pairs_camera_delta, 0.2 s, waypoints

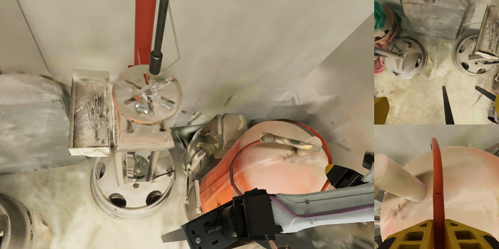R 402 124 666, -29 -45 84, 82 34 46, 9. L -407 2 190, -39 0 92, 87 -31 38, 94. Camera 567, 21 -45 -87

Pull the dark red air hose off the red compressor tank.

R: position x=-16 y=+29 z=+13 rotation rx=-1.4 ry=+2.5 rz=+1.1 grip=-9 | L: position x=+0 y=+0 z=+0
